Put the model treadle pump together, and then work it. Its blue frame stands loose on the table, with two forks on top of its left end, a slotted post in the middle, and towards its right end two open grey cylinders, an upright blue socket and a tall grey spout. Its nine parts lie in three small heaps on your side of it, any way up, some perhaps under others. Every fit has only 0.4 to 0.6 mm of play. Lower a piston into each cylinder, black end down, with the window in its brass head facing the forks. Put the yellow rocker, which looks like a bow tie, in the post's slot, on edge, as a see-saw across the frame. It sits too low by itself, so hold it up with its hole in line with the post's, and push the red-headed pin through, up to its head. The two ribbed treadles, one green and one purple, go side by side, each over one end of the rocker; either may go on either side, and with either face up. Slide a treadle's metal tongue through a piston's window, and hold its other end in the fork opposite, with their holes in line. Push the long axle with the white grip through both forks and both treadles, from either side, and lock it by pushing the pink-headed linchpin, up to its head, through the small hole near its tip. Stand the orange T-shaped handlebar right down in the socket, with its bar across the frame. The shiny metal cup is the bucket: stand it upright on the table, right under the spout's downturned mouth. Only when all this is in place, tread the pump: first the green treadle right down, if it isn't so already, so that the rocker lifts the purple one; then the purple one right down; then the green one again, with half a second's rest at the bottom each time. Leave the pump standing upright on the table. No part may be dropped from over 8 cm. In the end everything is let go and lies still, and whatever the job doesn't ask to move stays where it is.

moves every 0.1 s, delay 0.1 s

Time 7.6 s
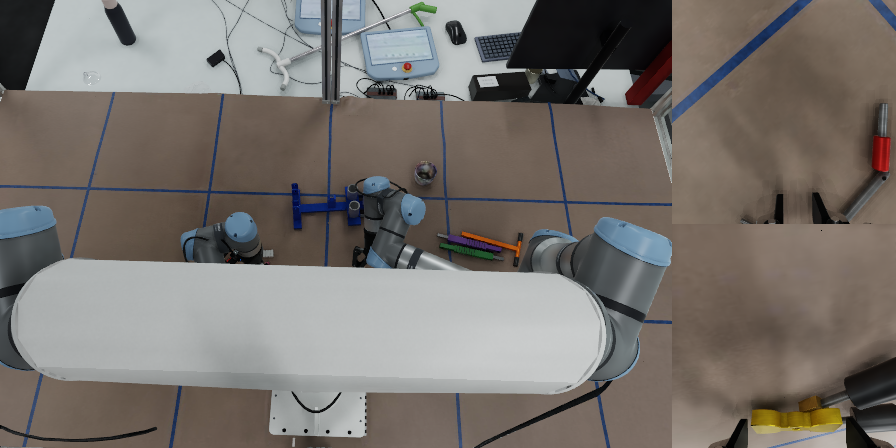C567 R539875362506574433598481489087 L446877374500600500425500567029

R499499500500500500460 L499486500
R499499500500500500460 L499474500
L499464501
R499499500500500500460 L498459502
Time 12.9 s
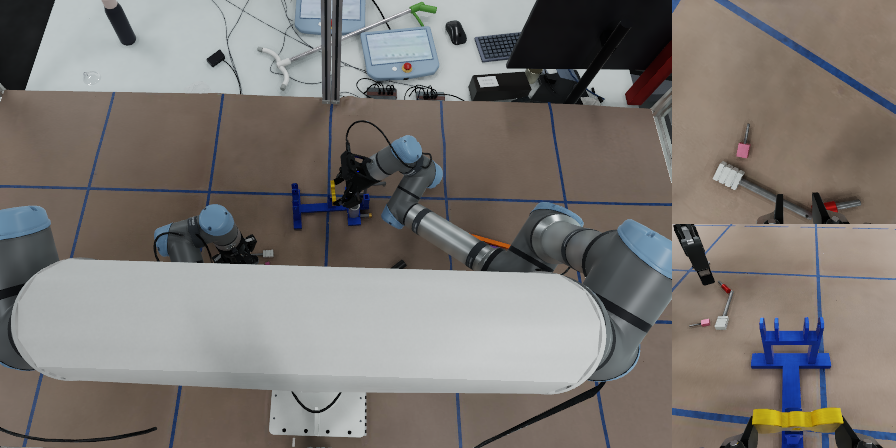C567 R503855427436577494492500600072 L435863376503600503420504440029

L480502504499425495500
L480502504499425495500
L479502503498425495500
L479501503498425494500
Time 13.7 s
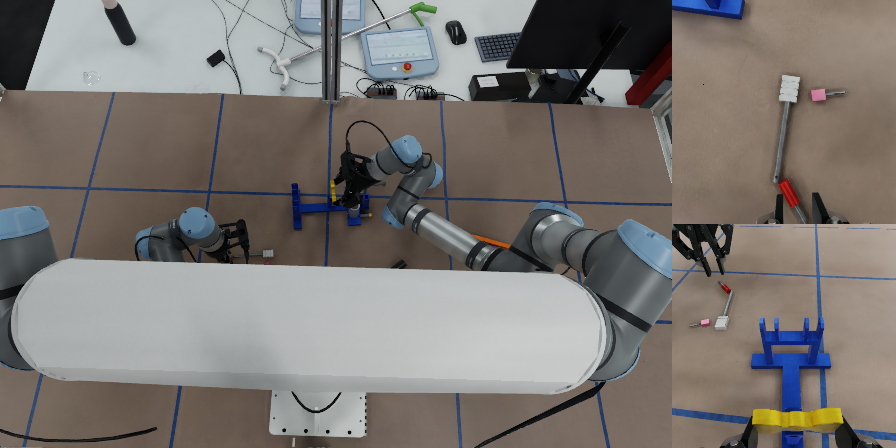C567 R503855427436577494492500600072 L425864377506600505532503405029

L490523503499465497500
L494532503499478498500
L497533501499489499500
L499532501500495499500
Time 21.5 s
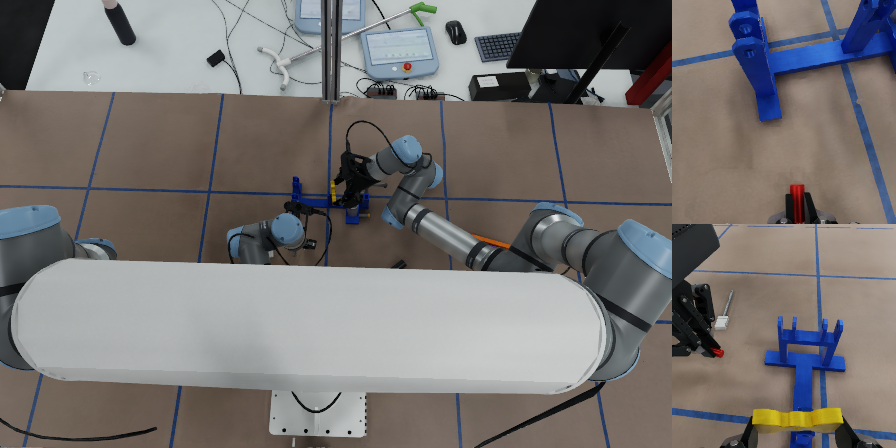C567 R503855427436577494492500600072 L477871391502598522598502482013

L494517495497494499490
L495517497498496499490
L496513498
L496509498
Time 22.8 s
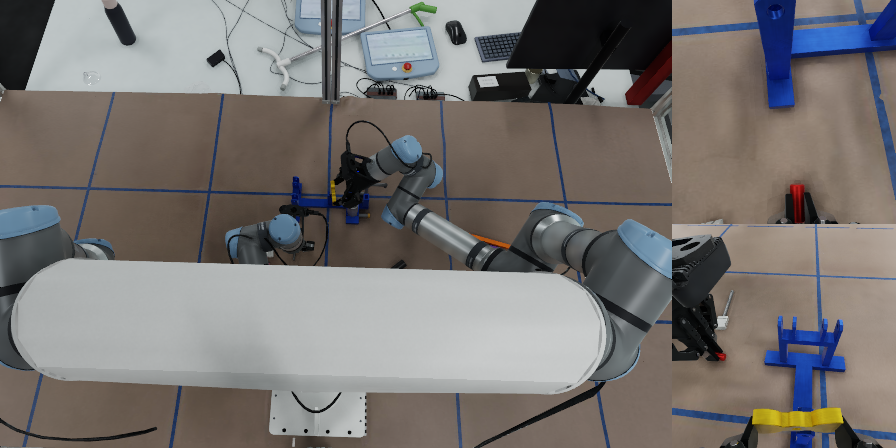C567 R503855427436577494492500600072 L476876390503598519599499489013

R498500504500505500490 L499500498500501501516
R496499506500508501490 L499500498500501501516
R495499507499510501490 L499500498500500501516
R495499506499510501490 L499491497500500500515
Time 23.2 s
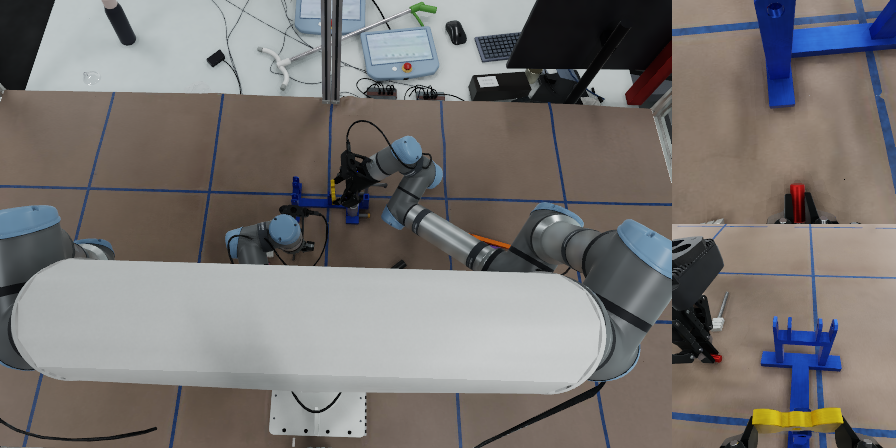C567 R503855428436577497495500600072 L475876389502598519599500489022

R496500505499508501490 L500481496
R497500503500506501490 L500474495500505501500
R498500502500504500490 L500470494499511502500
L500474496499528505500
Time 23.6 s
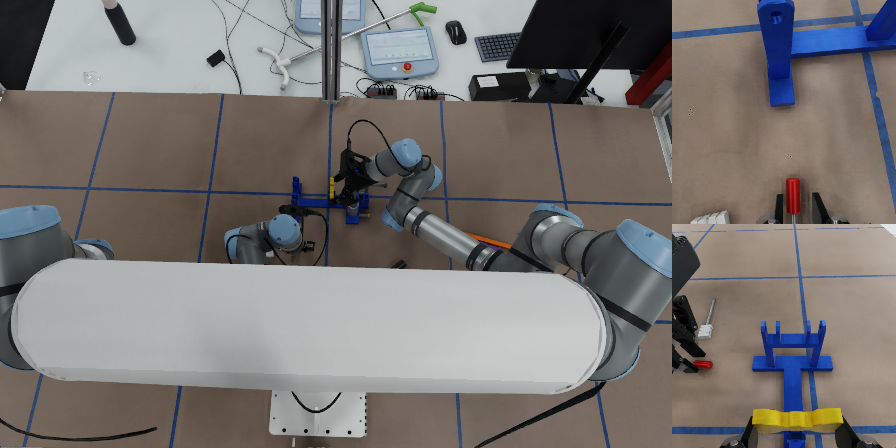C567 R502855430435576501502501600072 L475873388502598519599500488029

L500480499498543508500
L500485502497557510500
L500489503497566511500
L502489504497571511500
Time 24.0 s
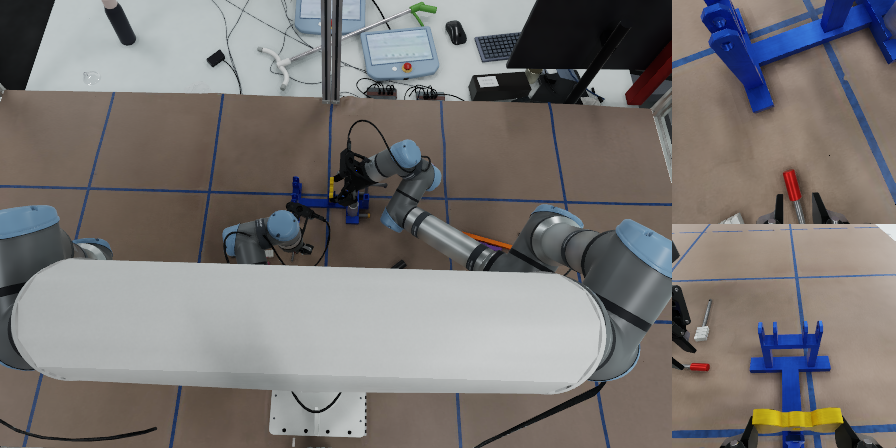C567 R502854430435576502504501600072 L474869387502599517590506458029

L504489504497574511500
L504489504497576510500
L504490504497576510500
L503491505496577509500
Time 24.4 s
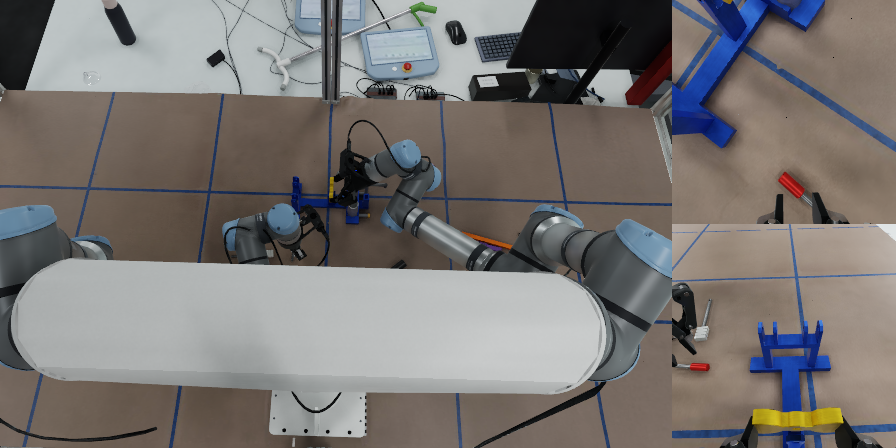C567 R502855430435576502504501600072 L475867388501599513549511413029

L503491505496577509500
L503491505496577508500
L503491505496577507500
L503491504496577506500
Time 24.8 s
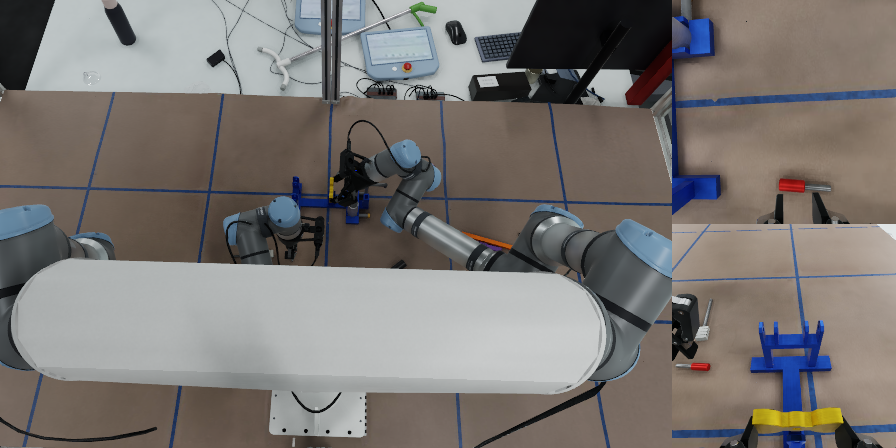C567 R502855430435576502504501600072 L475865389500600509486509401029

L503491504496577505500
L503491504496577504500
L503491505496577503500
L503491505496572503500
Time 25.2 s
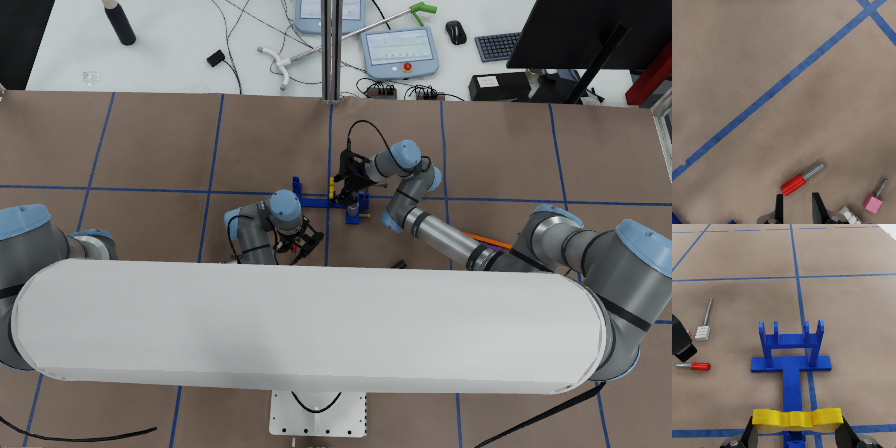C567 R502855430435576502504501600072 L475864389500600505429504430029

L503491505496568502500
L503492504497558501500
L503493504497550501500
L503494503498538500500
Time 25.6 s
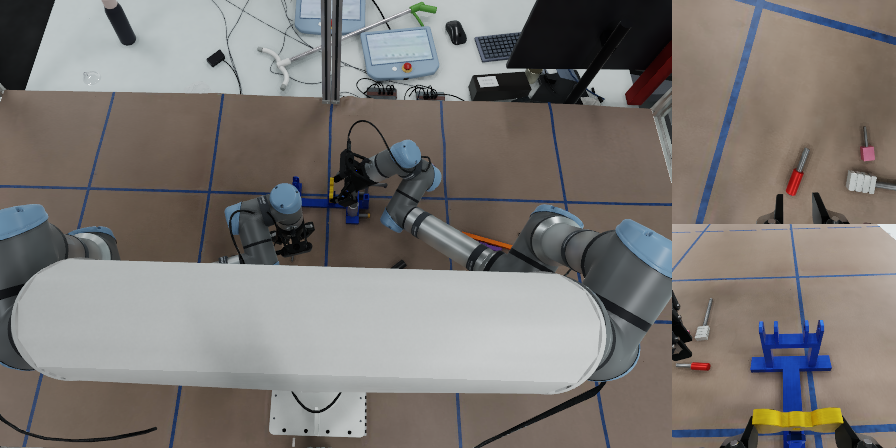C567 R502855430435576502504501600072 L475862390500600502402500480029

L503495503498528500500
L502496502499517500500
L502497502500510500500
L502497502500505500500
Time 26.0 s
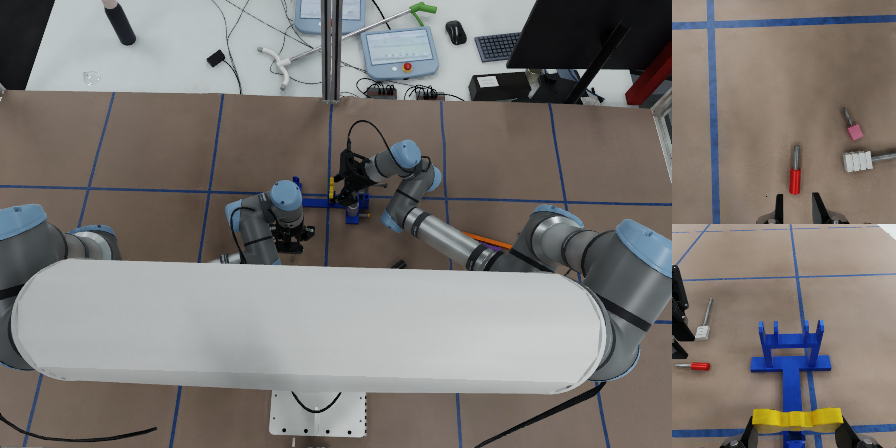C567 R502855430435576502504501600072 L475862390499600500400499506029

L503497502
L503497502
L503497502
L502498502
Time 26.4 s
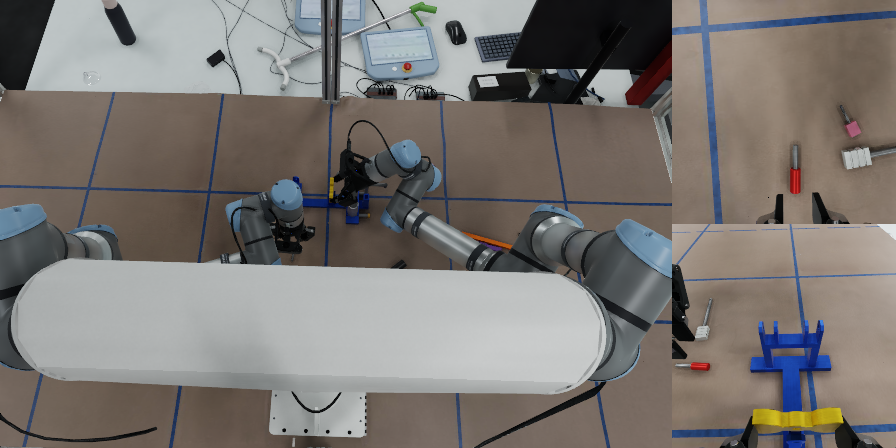C567 R502855430435576502504501600072 L475861390499600500400499509029

hold
hold
hold
hold
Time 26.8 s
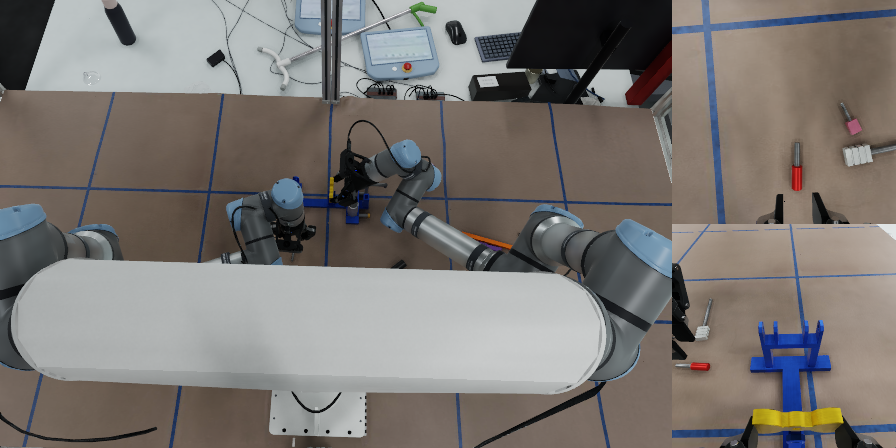C567 R502855430435576502504501600072 L476861391499600500400499509029

hold
L498511499500501500500
L496521498500502500500
L496533498
L494543497500503500500
L494544497
L495541497
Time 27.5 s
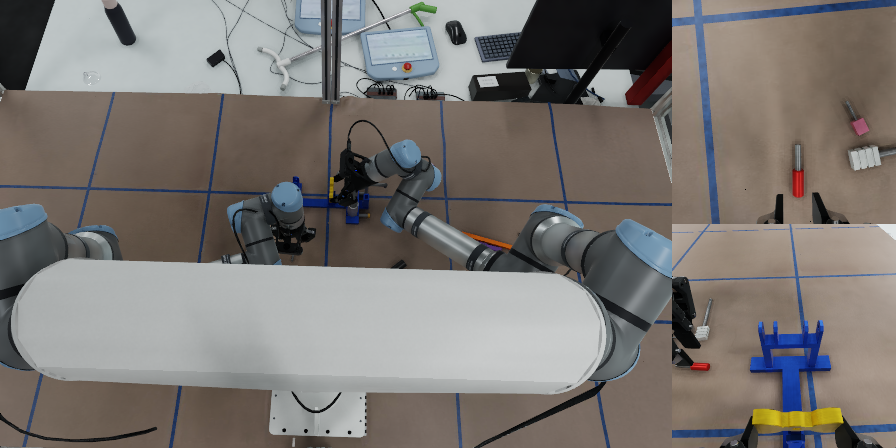C567 R502855430435576502504501600072 L476867391500600500401500510029

L496533497
L497526497
L497518497
L497512498
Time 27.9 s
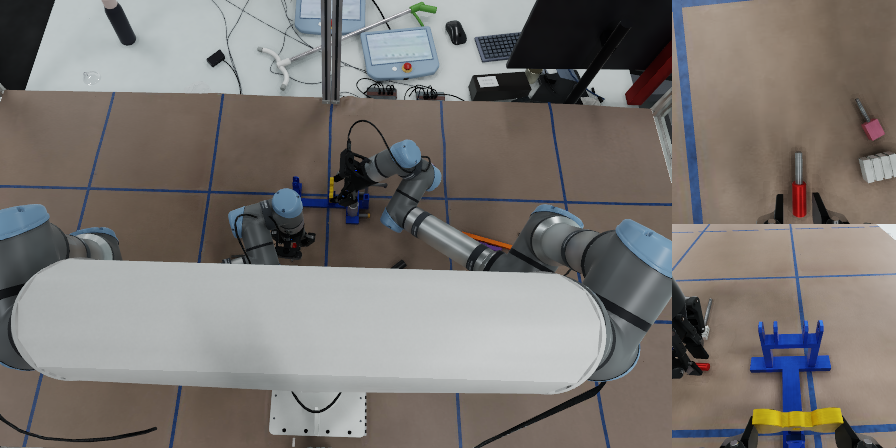C567 R502855430435576502504501600072 L475875391500600500401500511029

L497508498
L497505498
L497504498
L497504498
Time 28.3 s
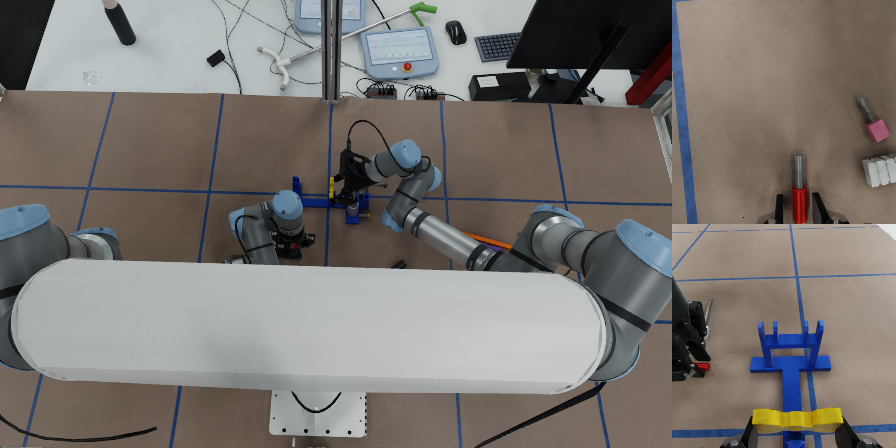C567 R502855430435576502504501600072 L475876391500600500401500512029

L498503498
L498502498
L499501499
hold
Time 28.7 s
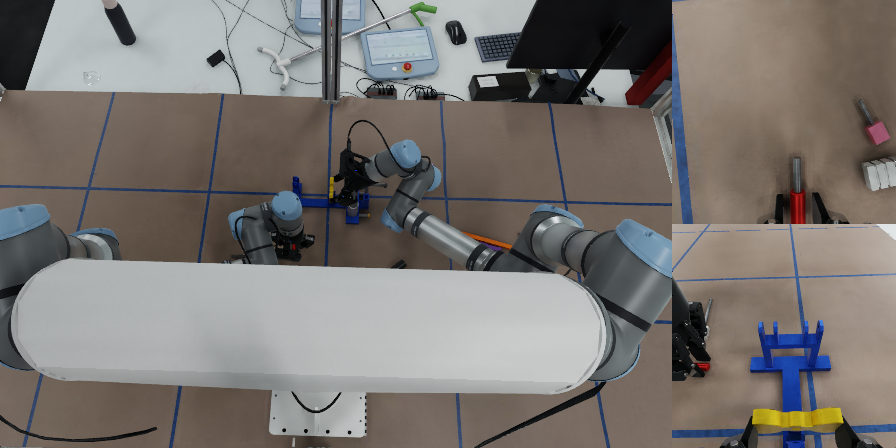C567 R502855430435576502504501600072 L475877390500600500401500512029

hold
hold
hold
L501499500500500500470
L501499500500500500470
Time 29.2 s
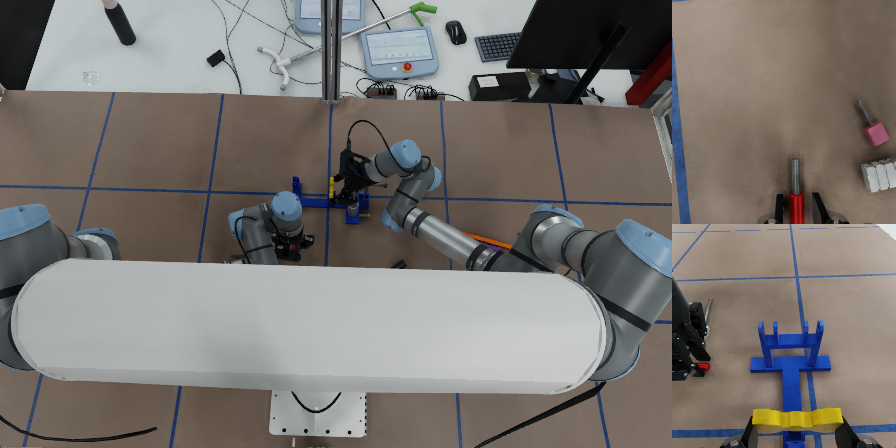C567 R502855430435576502504501600072 L474877390500600500401500512029

L501499500500500500470
hold
L501499500500500500479
L501499500500500500486
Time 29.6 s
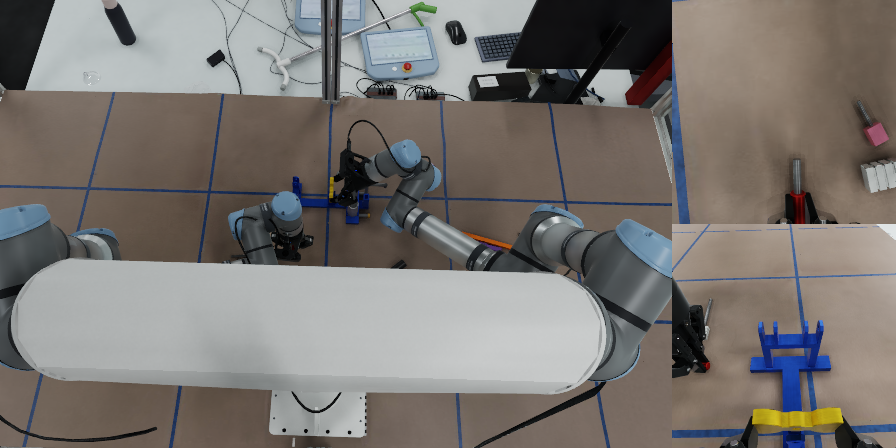C567 R502855430435576502504501600072 L474877390499600500401499512013

L501490501500500499486
L502482501500500499486
L504473507504491499490
L504467514509482499490
L507463523515469498490
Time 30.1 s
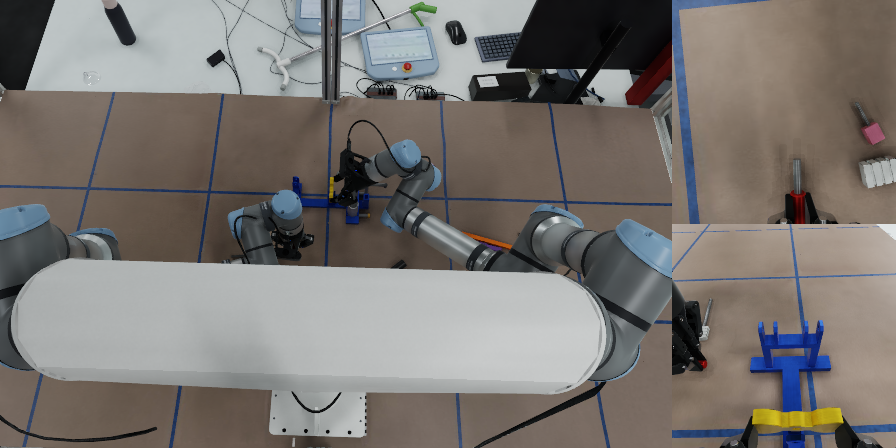C567 R502855430435576502504501600072 L475874390500600501401500510013

L509459530520459496490
L511458535522452493490
L513457536524448490490
L514456538525446486490
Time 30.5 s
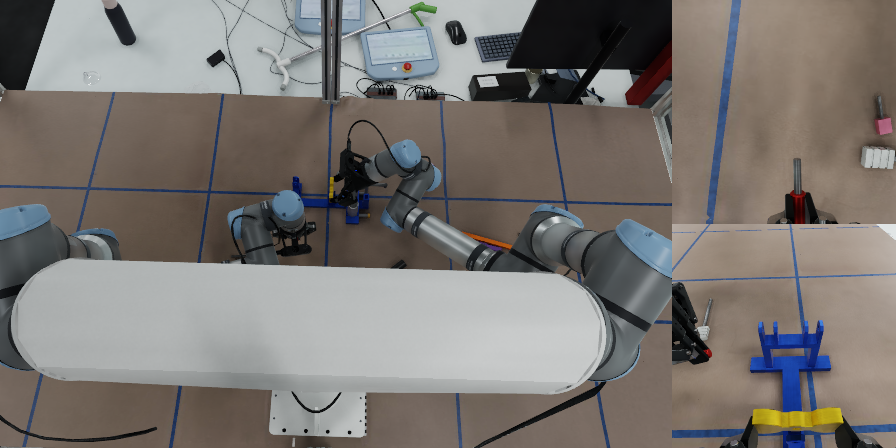C567 R502855430435576502504501600072 L477864397500599516402503480013

L515454539526446483490
L515454539526447480490
L515454539526448477490
L516464539527449473490
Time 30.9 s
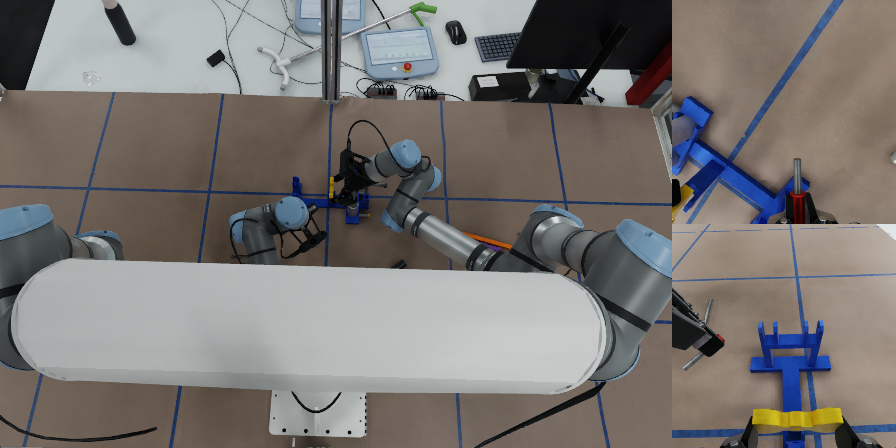C567 R502855430435576502504501600072 L480854406500593537422523442013

L517473540527450470490
L516491539526453469490
L515507538525457468490
L512519536520465473490
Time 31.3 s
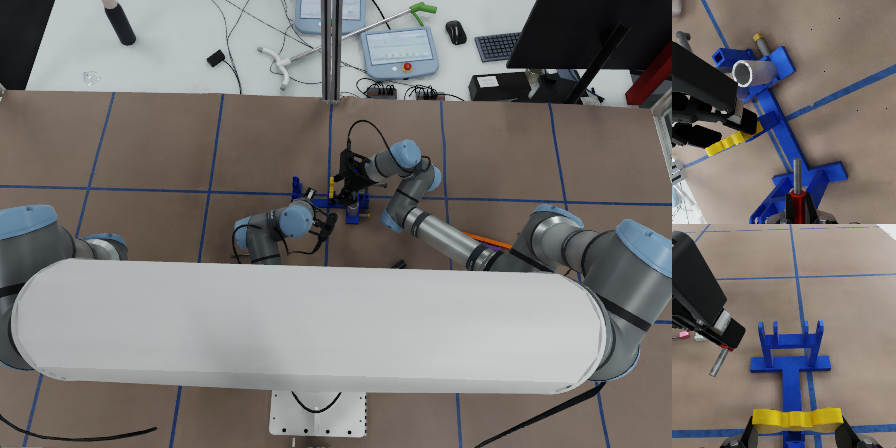C567 R502855430435576502504501600072 L484847416501582557460553425013

L510526534516473477490
L507530533511482483490
L505532533508488489490
L503528528505493493490
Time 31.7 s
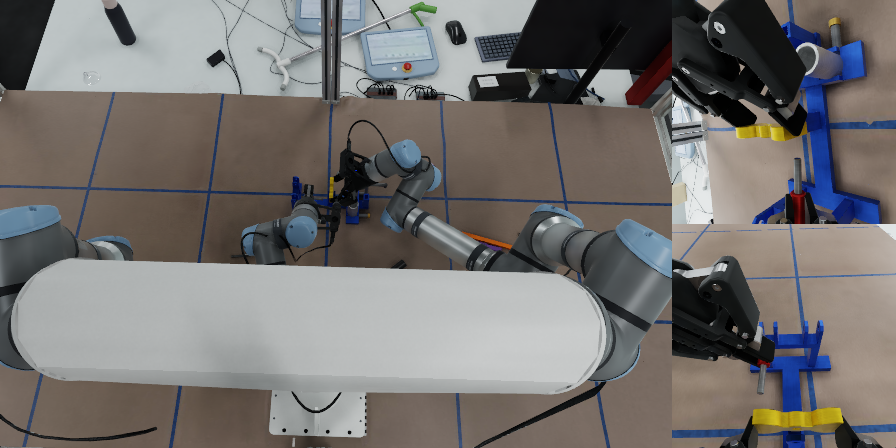C567 R502855430435576502504501600072 L487853424502573568491568427013

L501523524503496496490
L500515518501498498490
L500509512
L500504507
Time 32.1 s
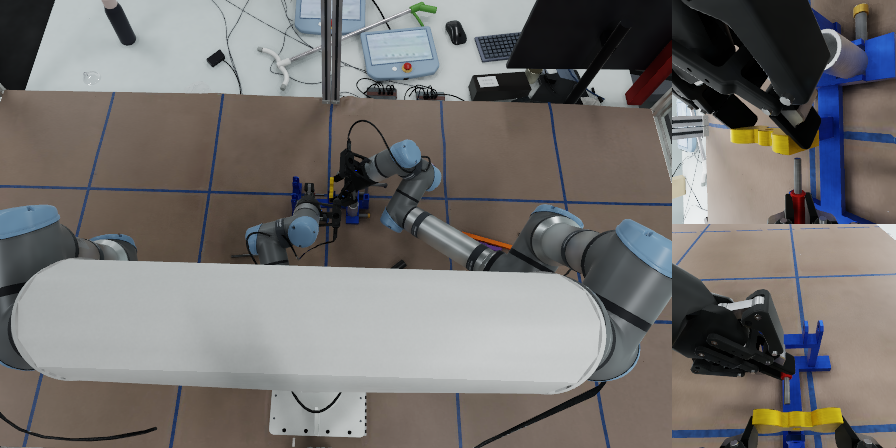C567 R502855430435576502504501600072 L487859430502571570497570429014

L500502504
L500500503
hold
hold
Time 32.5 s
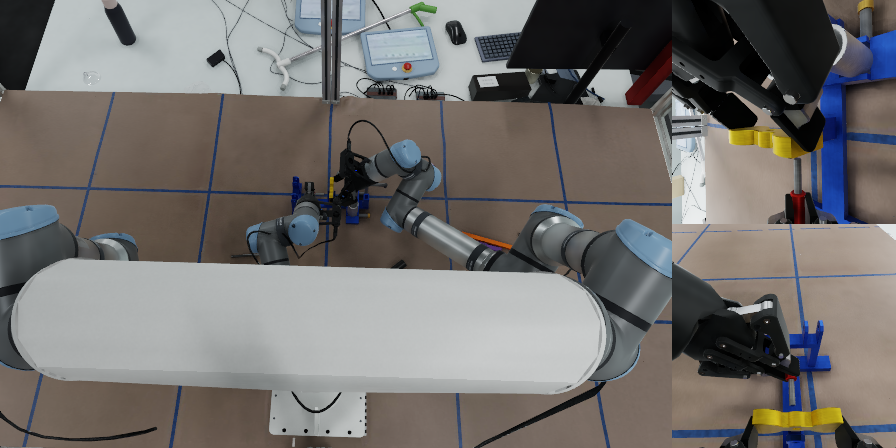C567 R502855430435576502504501600072 L487859431502571570497570429014

hold
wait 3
R500503500500500501490
R500505500501500501490
R500506500
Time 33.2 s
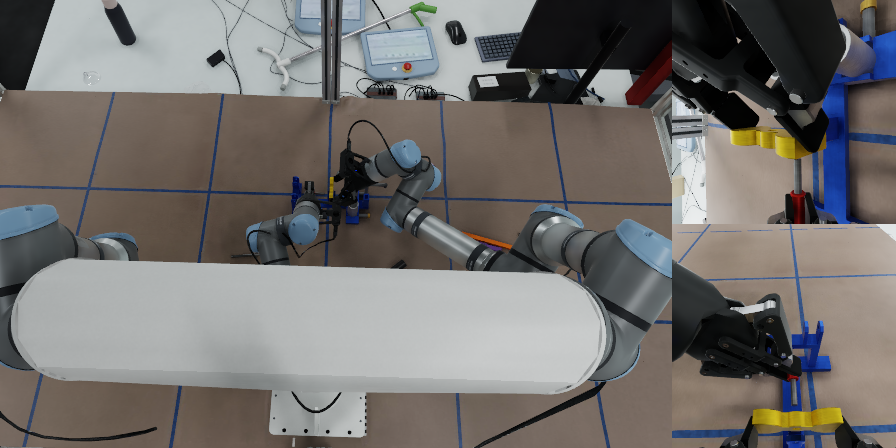C567 R502855430435576502504501600072 L487859431502571570498570429014

R499506500
R499506499
R498505499
R499505499
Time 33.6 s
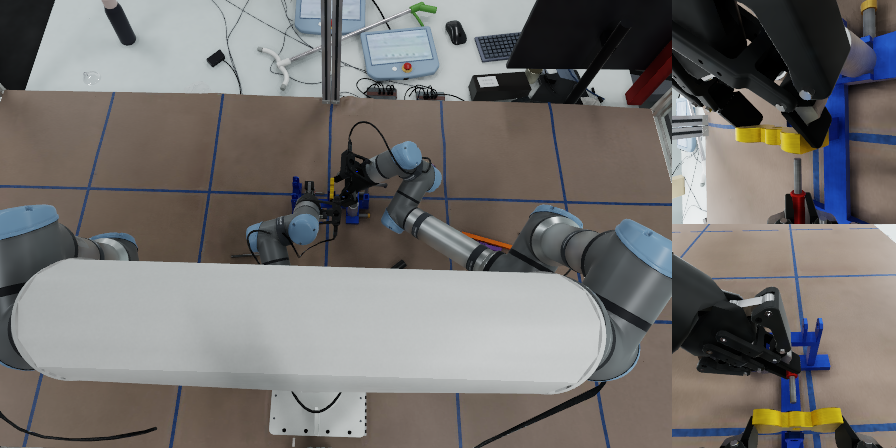C567 R502856430435576503504500600072 L487859431502571570498570429014

R499504499
R499504499
R499503499
R498503499
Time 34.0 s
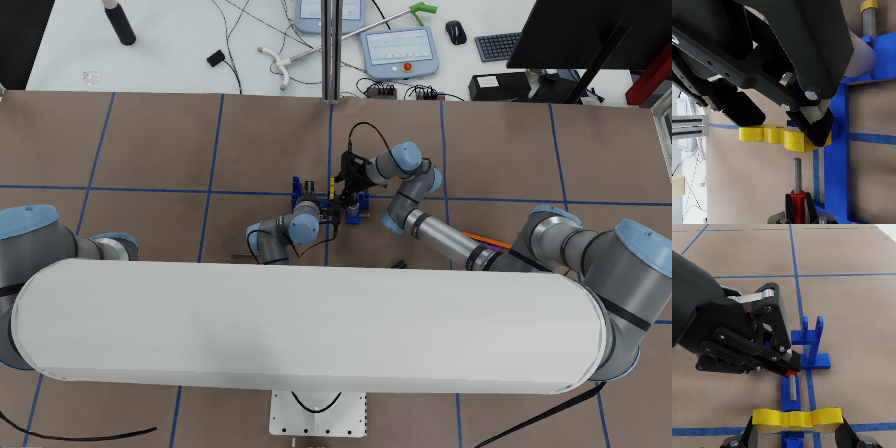C567 R502857430435576503504500600072 L487859431502571570498570429014

R498503499
R498503499
R499503499
R499504498
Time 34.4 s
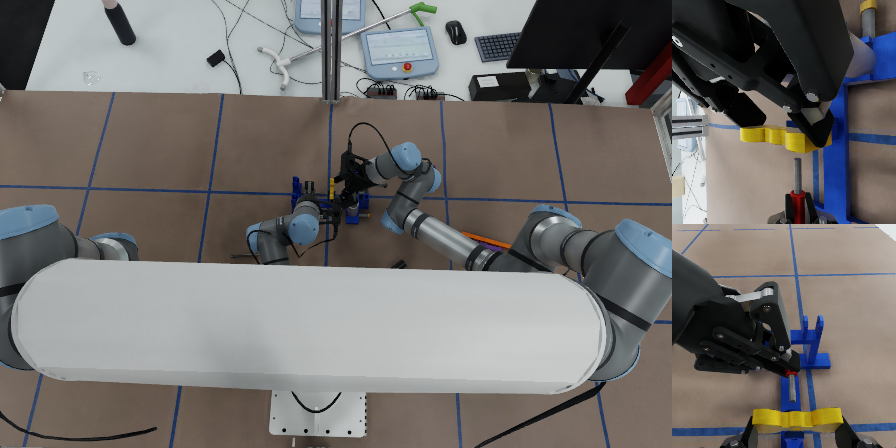C567 R502857430435576503504500600072 L488859431502571570498570429014

R499504498
R499504498
R499503499
R499502499
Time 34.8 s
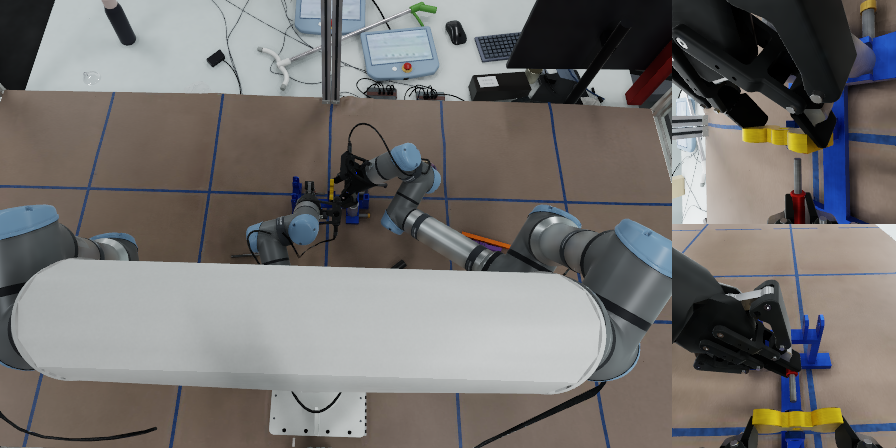C567 R502857430435576503504500600072 L488859431502571570497570429014

R499502499
hold
hold
hold
hold
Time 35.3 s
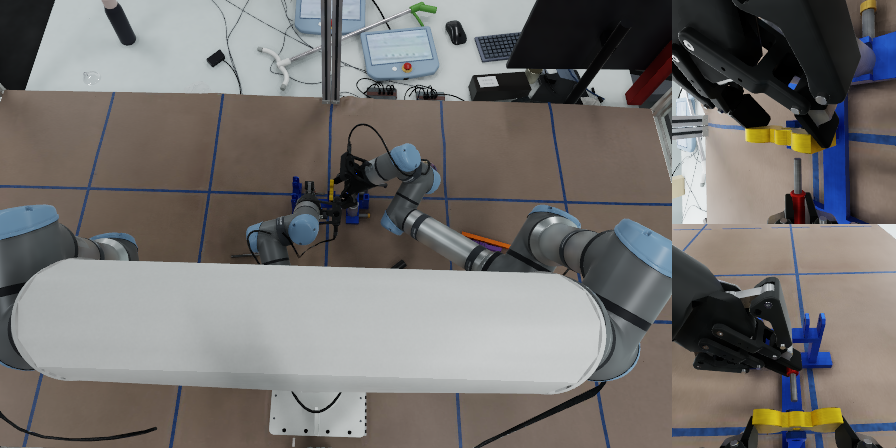C567 R502858430435576503504500600072 L488859431502571570497570429014

R500502500 L502501500
R500505500 L505501500
R500507500 L506501500
R500509500 L507500499
R500509500 L509498500
R500509501 L508497500
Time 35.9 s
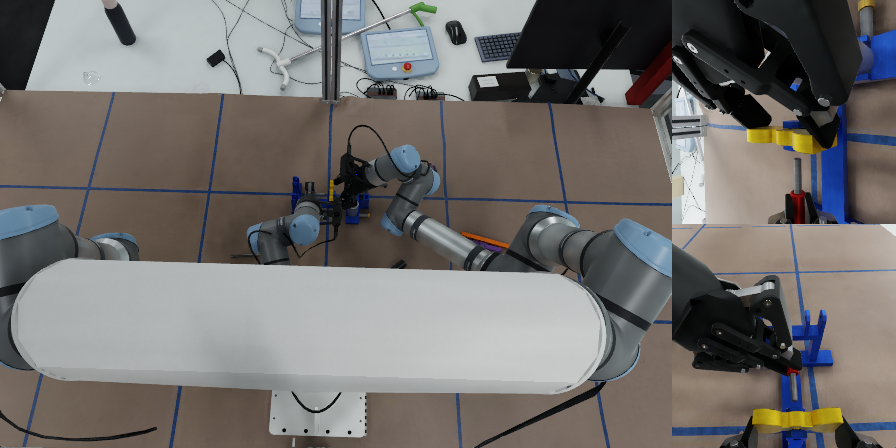C567 R502860430435576503504500600072 L488860431501571570497570429014

R500507501 L507497500
R500505501 L506497500
R500503500 L506498500
L505498500
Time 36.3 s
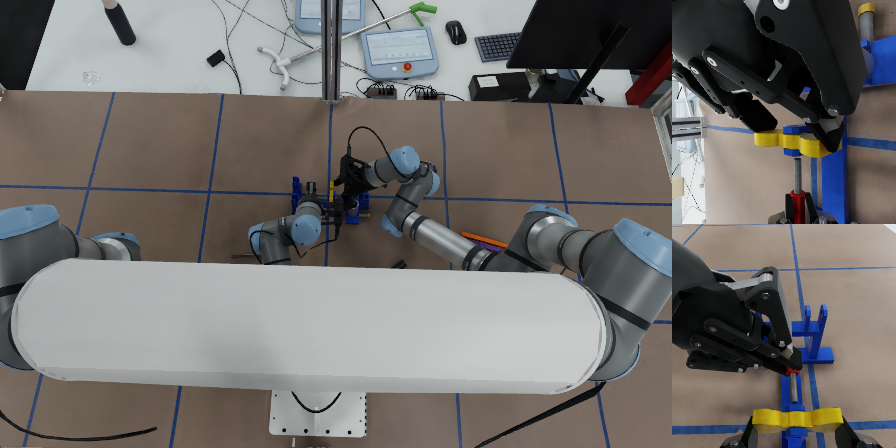C567 R502862430435576503504500600072 L489860431502571570497570429014

L505498500
L505498500
L504498500
L504499500
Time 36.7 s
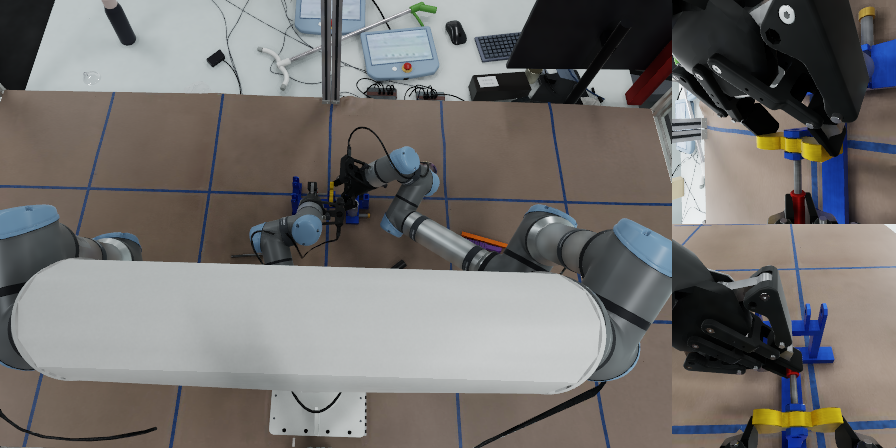C567 R502862430435576503504500600072 L490860431502571570497570429014

L504499500
L504499500
L504499500
L504498500
L504498499
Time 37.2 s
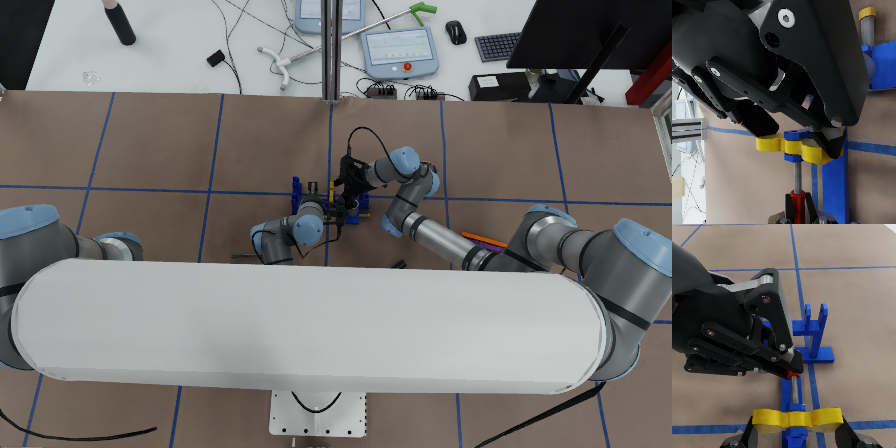C567 R502862430435576503504500600072 L490860431501571570497570429014

L504498499
L504498499
L504498499
L504498499
L504498499
L504498499
L504498499
L501498499
L498498499
L498497498
L498496498
L499497498
L500498499
hold
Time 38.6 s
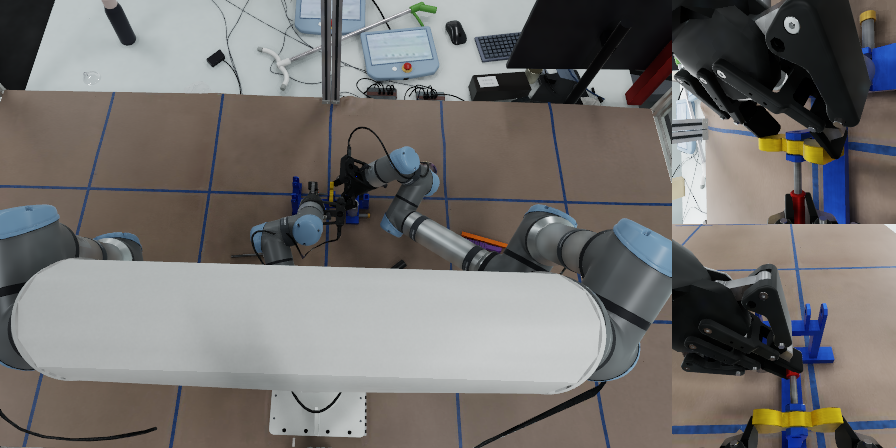C567 R502862430435576503504500600072 L490859431502571570497570429014

L500500499
L501500499
hold
L502500499
L502500499
L503500499
L504500499
L504500499
L503499499
L503500499
L502500499
L502500499
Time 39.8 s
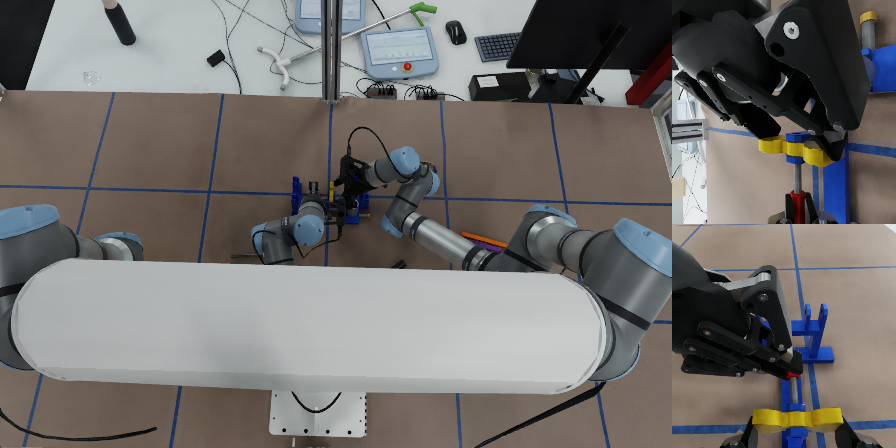C567 R502862430435576503504500600072 L491859431501571571497571429013

L502500499
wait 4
R501499500
R501498499
R501498499
R501498499
R501498499 L502500499
L502500499
L502500499
L502500499
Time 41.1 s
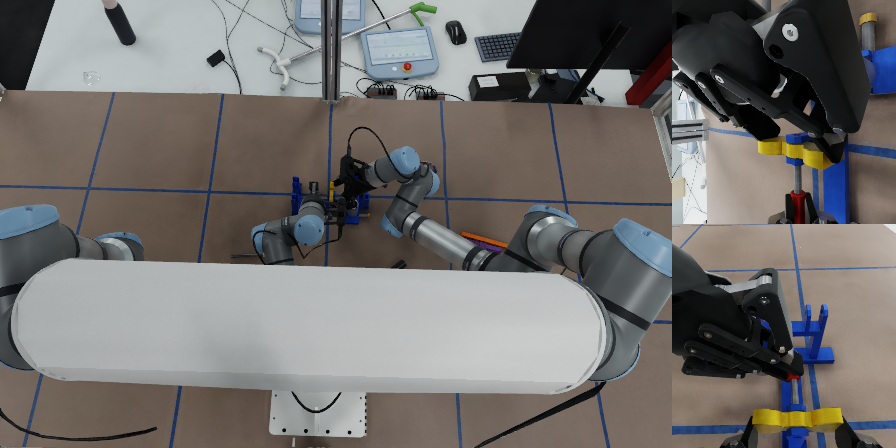C567 R502862430435576503504500600072 L491859431502571570497570429013

L503500499
L503500499
L503500499
L503500499
L504500499
L504500499
L505500499
L505500499
L504500499
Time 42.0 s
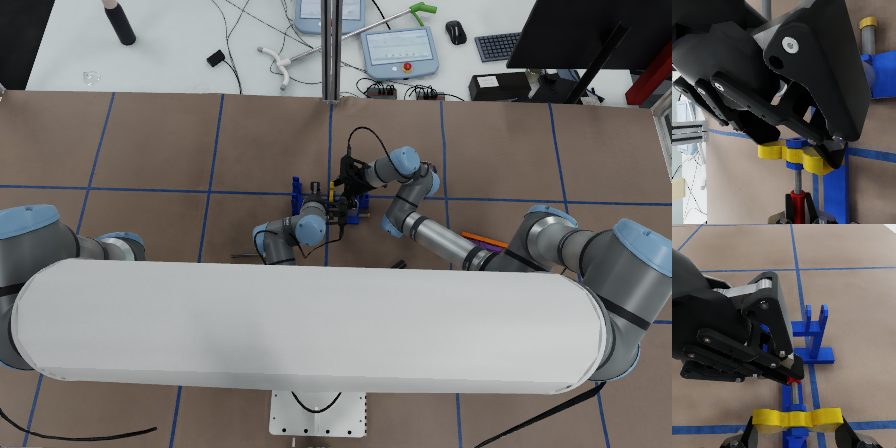C567 R502862430435576503504500600072 L492859431502571570497570429013

L504500499
R501500500500499500514 L503500499
R501500500500499500508 L503500499
R501500500500499500508 L503500499
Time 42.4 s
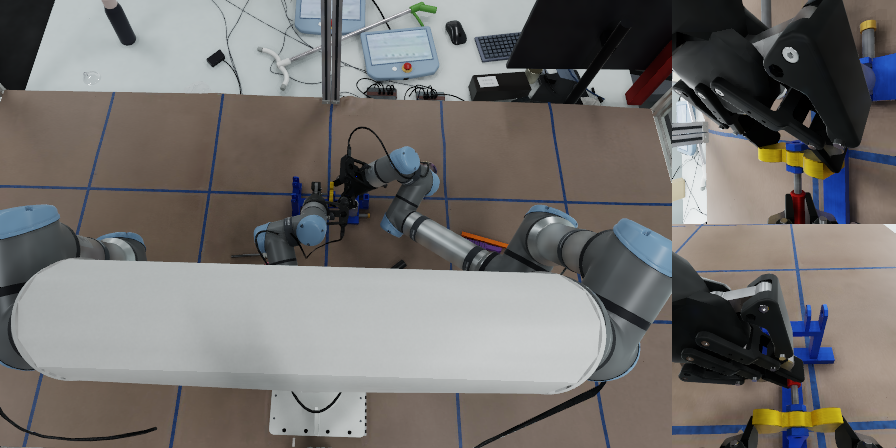C567 R502862430435576503504500600072 L493859431502571570497570429013

R501500500500500500508 L503500499
R501500501500500500505 L502500499
L502500499
hold
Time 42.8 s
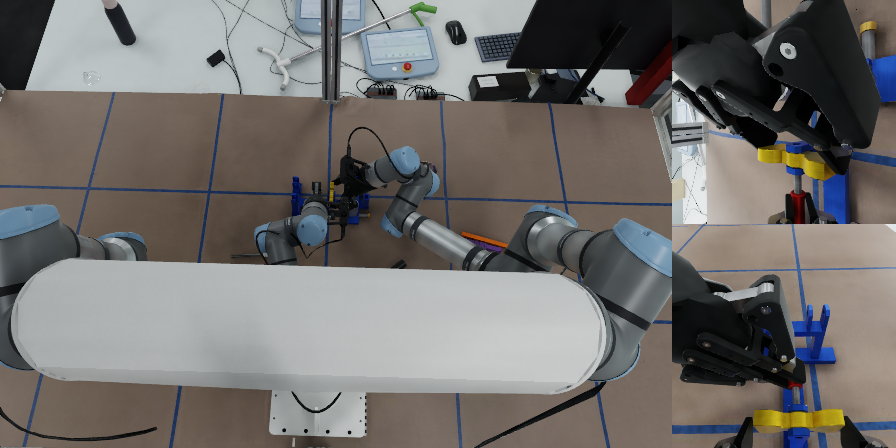C567 R502862429435576502503500600080 L493859431502571570497570429013

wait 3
R501499501500500500506
R501499501500500500506
R500499500500500500506 L502500499
R500500500500500500506 L502500499
R506493499 L502500499500500500514
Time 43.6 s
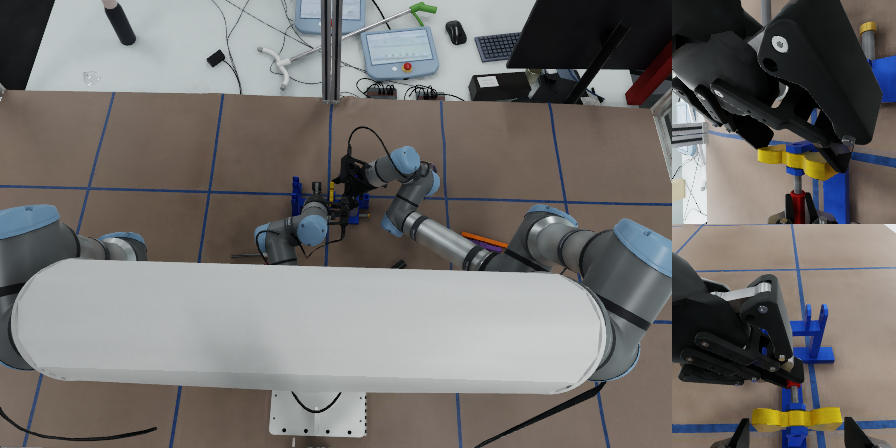C567 R502862430435576502504500600085 L493859431502571570497570429013

R512486499 L502500499500500500512
R520479496500500499460 L502500499500500500512
R528475493500500498460 L502500499500500500512
R534480477500500491460 L492500500500500500511
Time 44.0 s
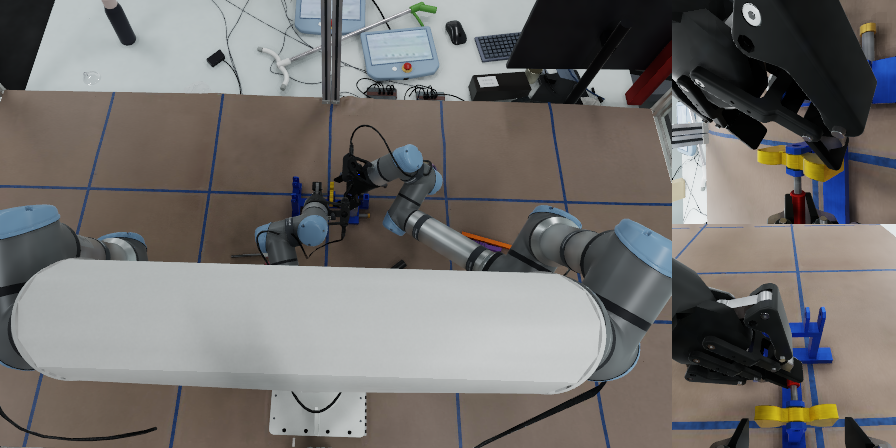C567 R504859430435576502504500600086 L493859431502571570497570429020

R538487461501499485490 L482499501
R543494444501499478467 L474499501
R547499431501498472483 L465500502
R549502421501498469490 L470500502
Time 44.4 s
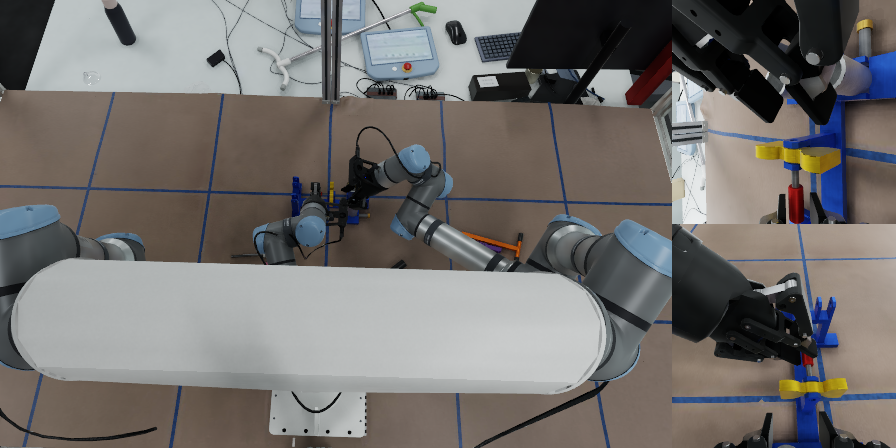C567 R513855422443582503504499600046 L491859430502571570497570429025

R552503416501498467490 L477500502
R553503414501497466500 L486500502
R554503413501497466500 L492500502
R554503413501497466500 L496500503500500500474
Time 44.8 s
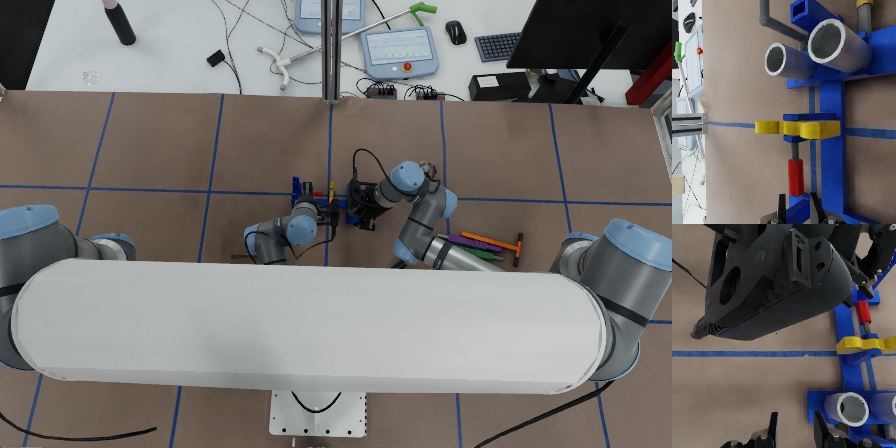C567 R523855403467594502502498600036 L486859430502571570497570429025

R554502414500497466500 L499501504500500500474
R554502414500497466500 L501502504500500500474
R554502415500497466500 L503503505
R551501420500497468500 L505502504500500500483
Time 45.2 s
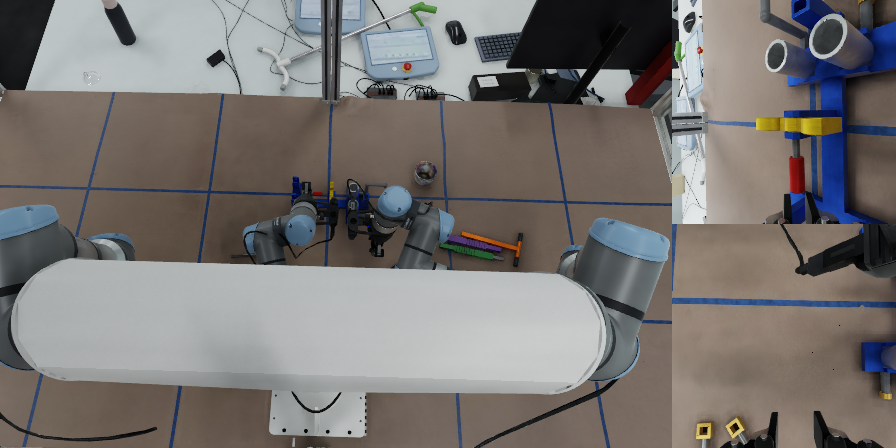C567 R535856383495600502500498600036 L485860431502571570497570429009

R547501425500497470500 L509500503
R541500436500497474500 L510499502
R535500445500498478500 L510499502
R526500458500498483500 L511499501
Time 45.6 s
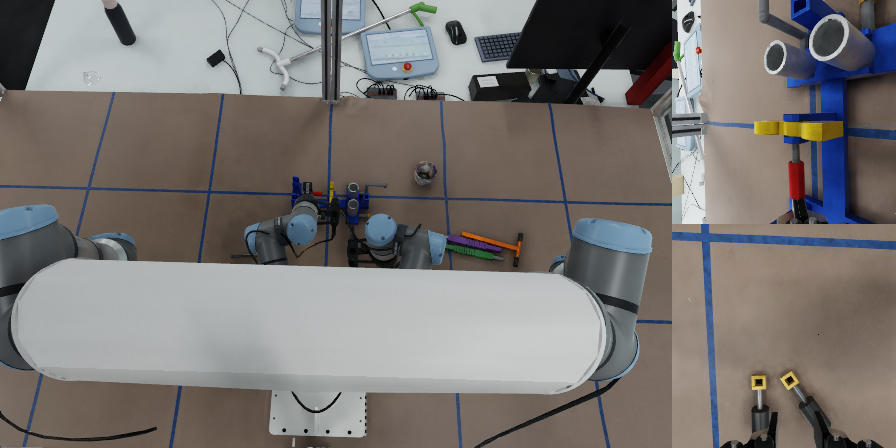C567 R546857365520598501497499600036 L486860432502571570497570429000

R518500469500499488500 L511499501
R511500479500499492500 L511499500
R506500487500499496500 L512499500
R502500492 L511500499
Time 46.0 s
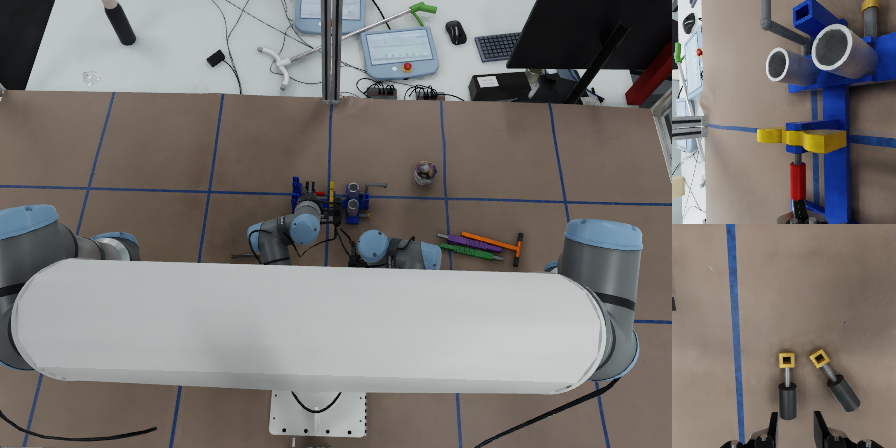C567 R552857356531595501497500600036 L488860432502571570497570429000

R500500496 L511500500
R500500497 L508500499
R500500498 L506499500
L505499499
